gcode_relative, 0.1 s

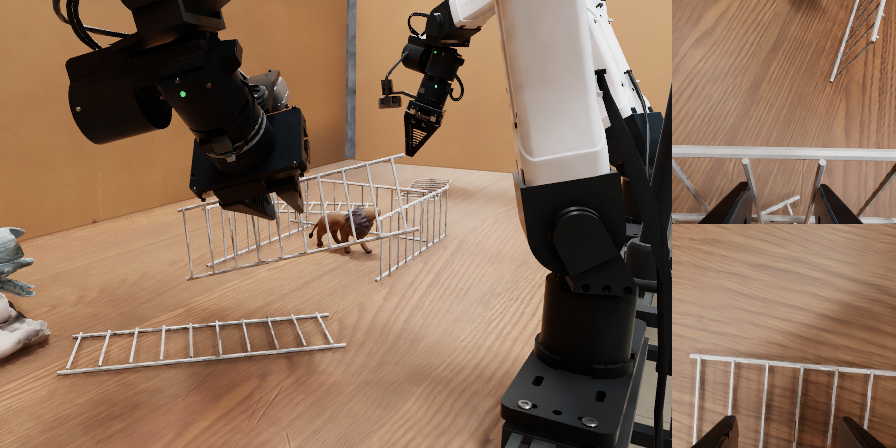R 426 -416 90, 29 13 -95, 29 -96 -4, 41. L 284 227 114, 5 -70 -71, -90 -33 27, 27. Camera -53 709 243, 49 -84 -24, -87 -50 0

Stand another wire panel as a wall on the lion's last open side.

T1 G91 G1 X0.6 Y-4.6 Z-5.6 A0.0 B0.0 C0.0 S41.7
T2 G91 G1 X1.9 Y-5.7 Z-1.3 A-1.5 B-2.0 C-1.8 S14.7
